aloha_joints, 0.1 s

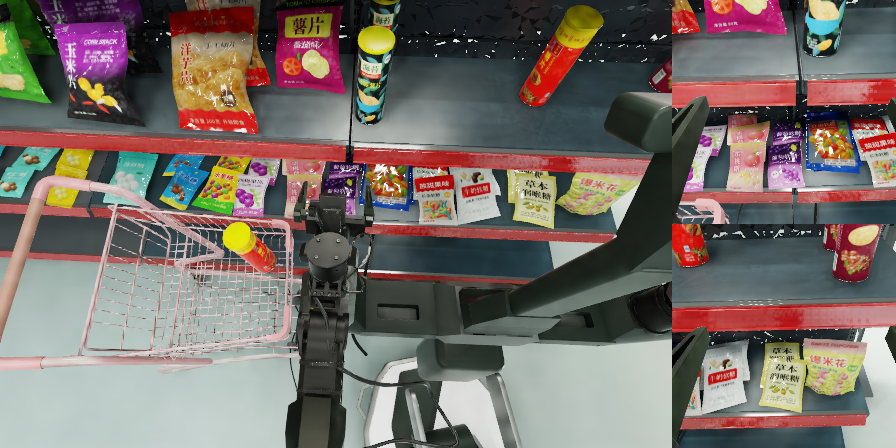R joints 0 0 -3 2 0 0, 126 -337 108, 100 1 -9, 0 -100 -3, 106. L joints -3 1 -1 2 1 1, 125 341 115, 99 1 -10, 1 -100 -3, 106. Camera -204 308 693, 41 4 -91, 7 -100 -1
[-0.044, 0.013, -0.021, 0.037, 0.020, 0.017, 1.00, -0.003, 0.008, -0.046, 0.041, -0.005, 0.000, 1.00]

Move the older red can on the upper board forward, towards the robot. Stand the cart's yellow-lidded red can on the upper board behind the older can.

[-0.025, 0.230, -0.047, 0.002, 0.060, 0.011, 1.00, -0.004, 0.174, -0.066, -0.044, 0.048, -0.014, 1.00]
